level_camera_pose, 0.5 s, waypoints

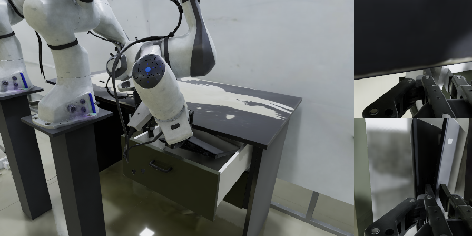R 35 349 668, 25 75 61, 44 -65 62, 16. L -94 396 784, 15 91 -39, 82 -34 -47, 20. Camera 665, 1 39 92, 100 -3 0
R509587417525575561544435562016 L476599446515591461582466453020

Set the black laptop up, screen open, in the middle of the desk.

R507586417526573563547433558005 L472599440513590459582467454000
